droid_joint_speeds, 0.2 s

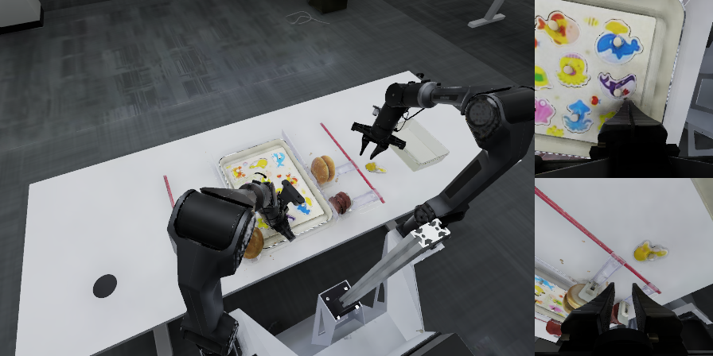R joints -9 95 -52 11 54 33, 270 -310 92, -4 21 -98, -76 -64 -10, 27. L joints -45 101 -45 -24 26 54, 198 39 25, 4 -26 -96, -99 -15 0, 0. Camera -97 217 748, 52 -24 -82, -43 -90 0

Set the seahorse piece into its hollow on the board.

[-0.38, 0.19, 0.03, -0.10, -0.11, 0.75, 0.72, 0.00, 0.00, 0.00, 0.00, 0.00, 0.00, 1.00]
